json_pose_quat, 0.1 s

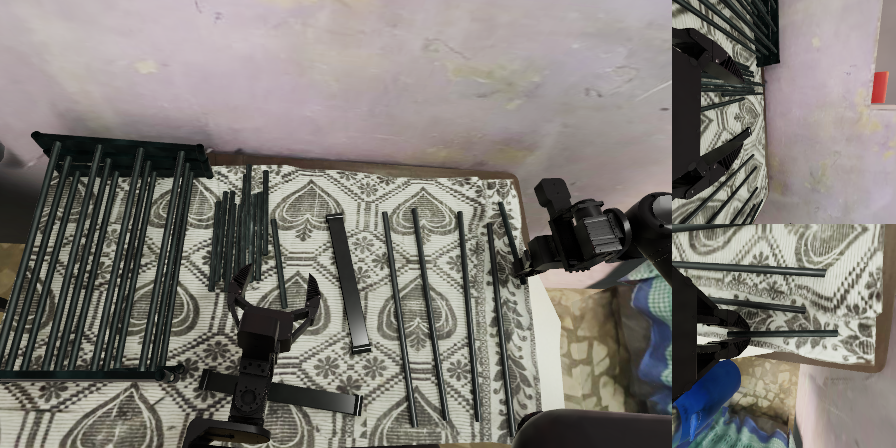R 420 -280 16, 0 1 -100, 12 -99 -1, 13. L 373 223 135, 96 -15 -24, -15 -99 2, 94. Camera 141 214 853, 40 -10 -91, 0 -99 12
{"right": {"position": [0.420, -0.280, 0.016], "rotation": [0.003, -0.998, -0.059, 0.000], "gripper": 0.013}, "left": {"position": [0.373, 0.223, 0.135], "rotation": [0.053, 0.786, -0.054, 0.613], "gripper": 0.094}}

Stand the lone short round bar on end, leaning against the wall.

{"right": {"position": [0.421, -0.281, 0.018], "gripper": 0.000}}
